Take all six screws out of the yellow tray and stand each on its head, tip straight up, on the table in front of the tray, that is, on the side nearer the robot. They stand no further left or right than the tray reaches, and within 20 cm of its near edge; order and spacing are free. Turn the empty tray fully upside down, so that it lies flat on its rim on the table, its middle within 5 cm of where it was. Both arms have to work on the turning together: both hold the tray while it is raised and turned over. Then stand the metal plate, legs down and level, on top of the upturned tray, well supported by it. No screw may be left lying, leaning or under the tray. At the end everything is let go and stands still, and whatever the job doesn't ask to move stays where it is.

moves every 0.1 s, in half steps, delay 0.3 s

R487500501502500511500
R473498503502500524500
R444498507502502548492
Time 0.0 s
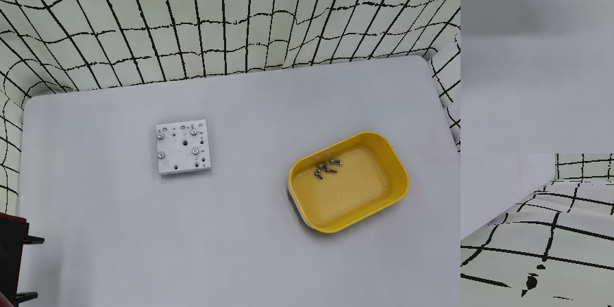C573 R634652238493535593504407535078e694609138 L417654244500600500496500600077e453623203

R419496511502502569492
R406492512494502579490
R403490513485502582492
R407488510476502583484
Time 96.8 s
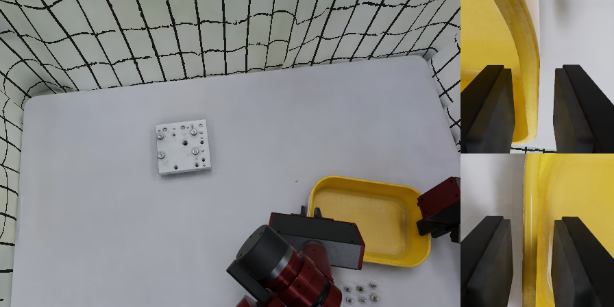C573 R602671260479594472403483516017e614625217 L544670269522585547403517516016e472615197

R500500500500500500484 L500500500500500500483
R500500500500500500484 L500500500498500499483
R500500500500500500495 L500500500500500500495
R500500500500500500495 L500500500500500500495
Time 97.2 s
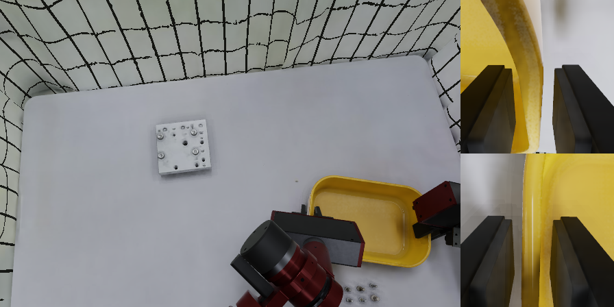C573 R602673260479594472403483516011e614626216 L544671270522585547403517516011e472613199

R500500500500500500495 L500500500500500500495
L500500500
hold
hold
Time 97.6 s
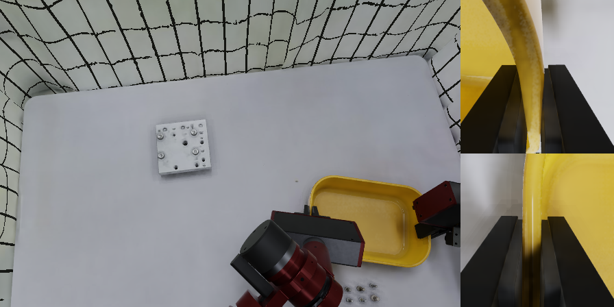C573 R602673260479594472403483516006e614626216 L544671270522585547403517516005e472613199

hold
R497494503 L499494502500500500508
R496486505 L497488503
R495478509509500499495 L495480509
R493476512518500498495 L496474511501502498500
R492474516527500495495 L493472512503504499500
R491472518534500494495 L493472514502506501500
R491472518541500494495 L492472516504508501500e483486523
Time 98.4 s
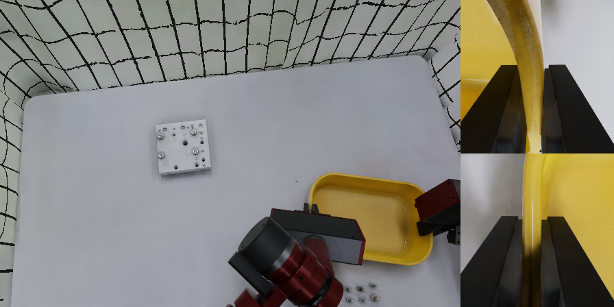C573 R601668262480596478403483514006e612627214 L543667271523585547403517516006e471612200

R489472519547500494495 L491470518504508501500e480484525
R487474519551500493495 L490474522505508504500
R489476519552500492495 L492478521505506504500
R489484519554500492495 L490486520504506506500
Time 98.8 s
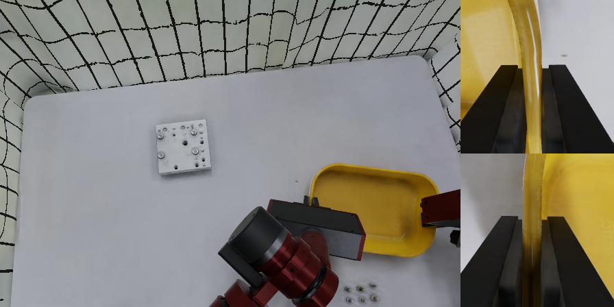C573 R600663266485599504402484509006e609631207 L542662273525585547404516521006e469611202

R487492517556500493495 L490492520504508506500
R489498513557500491495 L492494521504508506500
R487500512556500493495 L492496521504506506500
R488502510554498492495 L493496519504504508500
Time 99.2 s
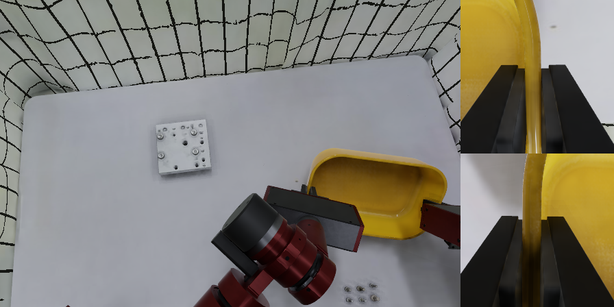C573 R598657272491586550401489503006e609641187 L539658279524584549404511527006e468608206

R489504507552498492495 L493496519504504508500e503472514
R490504505548500492495 L496492518504502508500e501472513
R490506505543498493495 L494490517504500508500
R492506505540498491495 L495490513504500506500
